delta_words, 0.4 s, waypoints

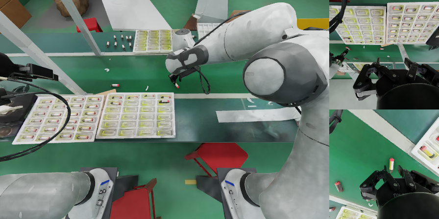R 77 665 562, 1 100 -1, -85 0 -53, 44. L -425 315 286, -1 89 46, -100 -1 -1, 88. Camera 708, -2 89 45, 100 2 0

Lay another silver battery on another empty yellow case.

R left 4 down 30 tipaway 0 close 5
